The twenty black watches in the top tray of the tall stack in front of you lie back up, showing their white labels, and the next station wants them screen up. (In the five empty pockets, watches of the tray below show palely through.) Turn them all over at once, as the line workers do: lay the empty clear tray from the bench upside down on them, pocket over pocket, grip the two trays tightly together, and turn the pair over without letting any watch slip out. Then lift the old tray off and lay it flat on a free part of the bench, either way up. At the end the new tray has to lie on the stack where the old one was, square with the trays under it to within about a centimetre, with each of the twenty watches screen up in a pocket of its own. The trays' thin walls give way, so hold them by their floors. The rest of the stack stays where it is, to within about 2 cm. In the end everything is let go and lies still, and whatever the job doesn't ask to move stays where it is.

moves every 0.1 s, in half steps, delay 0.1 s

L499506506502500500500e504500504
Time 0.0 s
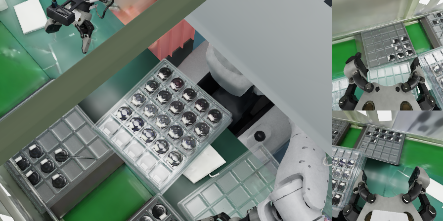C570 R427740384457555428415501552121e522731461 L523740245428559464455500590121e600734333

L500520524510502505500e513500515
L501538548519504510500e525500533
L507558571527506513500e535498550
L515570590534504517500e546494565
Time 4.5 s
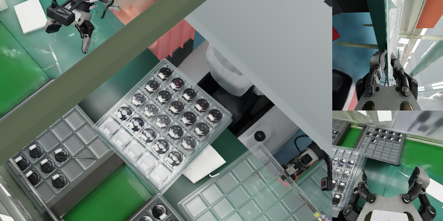C570 R427740384457555428415501552121e522731461 L590789297420517442486401490010e631713375

L511502507
L523502514
L526502519502500498508
L523502516e489502511
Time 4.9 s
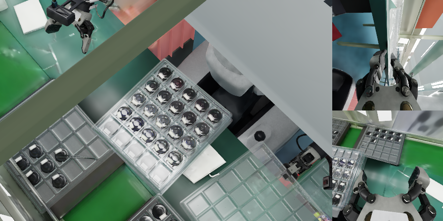C570 R427740384457555428415501552121e522731461 L592789299420517442486401490010e632713375

L511502509502500498515e481506512
L502502498500498498514
L489500489502500496509
L478500482505500492500
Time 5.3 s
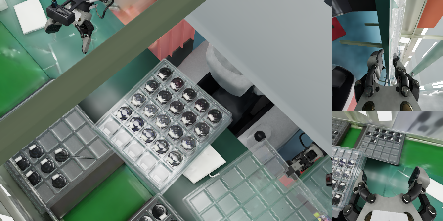C570 R427740384457555428415501552121e522731461 L594790300420520443484402488023e630713377

L485496488500500496477e483502514
L496494498498500500477e487504509
L500500498500498500488
L500502498502498500489
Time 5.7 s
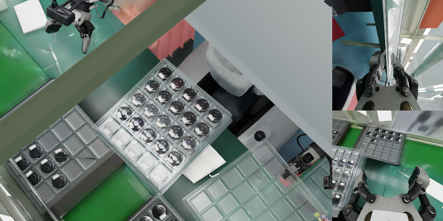C570 R427740384457555428415501552121e522731461 L591790298421522443482402488012e628713379

L502502498500500500489
L502488500498500504490
L500474500495500508490
L500460500491500511490
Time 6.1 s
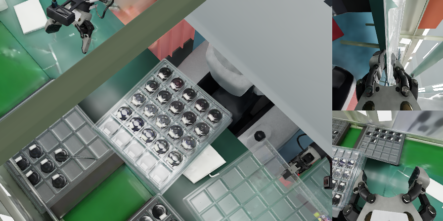C570 R427740384457555428415501552121e522731461 L592788298421520443484402488012e628713379

L500454500489500513490
L500460502491500513491
L500466502493500511491e489504507
L498480500495502506492e485506505
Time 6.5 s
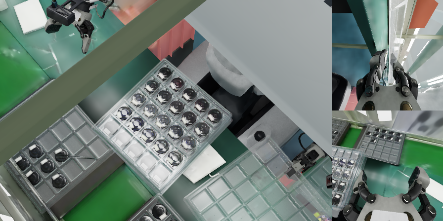C570 R427740384457555428415501552121e522731461 L592780299419509442493400494009e628712380

L501492494
L498496496
L498496498
hold
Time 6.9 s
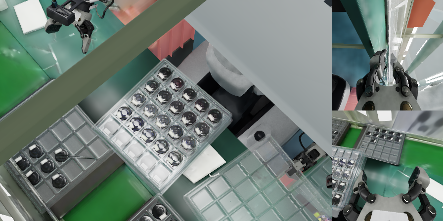C570 R427740384457555428415501552121e521731461 L592779298419507442494400495009e627712381

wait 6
R501496494502496504500 L496482496498500502492
R503492488501492506500 L493462493496500504492
R504484480503486510492 L489446493494502503492
R505480474503482514492 L485436490490502501492
R505480474503480514495 L483434488490504499492
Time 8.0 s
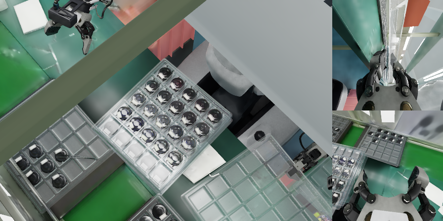C570 R428738382459554426411495546116e519731461 L589770297418503442497400500009e627710383

R505480474503480514493 L481436490488506495492
R505480472502480516494 L479436490487506493492
R505480472502480516500 L475434489487508491492
R502488484503490508500 L486462495492504495492
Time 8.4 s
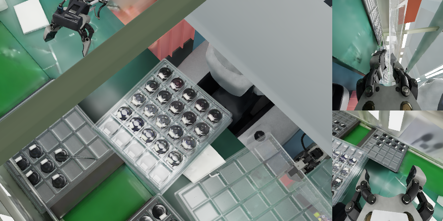C570 R429734376465551422407484532108e514731463 L585756294416501446494401509009e627706387

R502488484503490510493e474490522 L487460493492504495492
R504484476503484514493e467484529 L479448490489506493492
R509484475502480516500 L473432487485508492492
R507482473502478518493 L463444490483506490492e511484507
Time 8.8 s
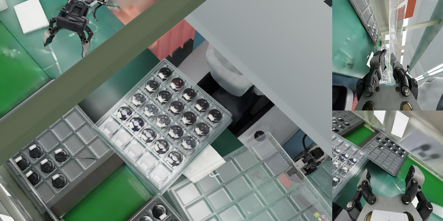C570 R430731372468549419406475522102e509729467 L580746292414500450490402517009e627703389

R505478470502478518494e453482524 L453452491479506488492e506488505
R505480474502482516500e451474531 L450460495483508490492
R504486476504482517493 L444468495481504492492
R507486475502482516494 L434476496479504490492
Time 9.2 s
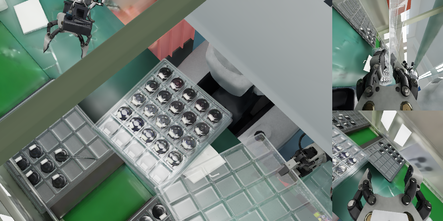C570 R431727366474546415407463508095e501726471 L571737291412501453483406530009e627702390

R505480472500482516500e452472521 L430474495477504492492e488510499
R505480472500480516493e445462531 L430474493477504492492e496508496
R504486476502480518493 L428478499479506490492
R505484474502482516500 L428474497477504492492
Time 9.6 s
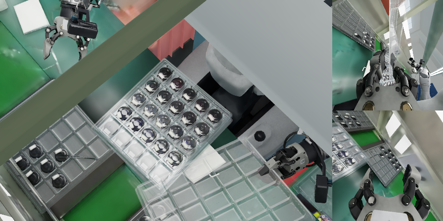C570 R433723361481543412412452496086e492721474 L557733290410501456476414546009e623705391

R505480472500482516493e448462519 L428474495477502492492e489516493
R505478472498482518494e443450525 L428474493477504492492e501514486
R506486477502482518500 L428476501477506490492
R507486475500482518493 L428474497477504492492
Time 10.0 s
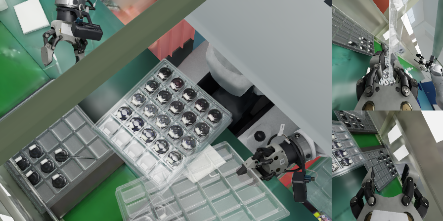C570 R434718355487541410420442485079e483715476 L543729289409501458471426560009e619709389

R505480472498480518494e451458507 L428472495477504494492e496524478
R505482474498482516500e447448511 L432474493478504494492e515522467
R515488471500480522494 L441480502480506494492
R528486465497474526494 L450480499484504496492
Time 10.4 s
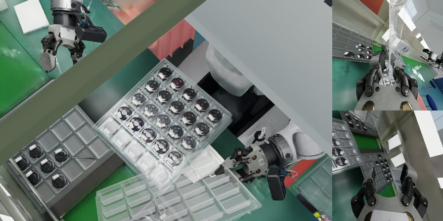C570 R436715350494538408431432476072e474708477 L530725288408501460468438572009e617714386

R542488460495472526493e461468492 L472486499455502484492e516510479
R550494461495474526500e463470492 L490492499427500471492e530500483
R558502463495472528494 L497502508419504464492
R560498462493472525495 L497500506421502466492
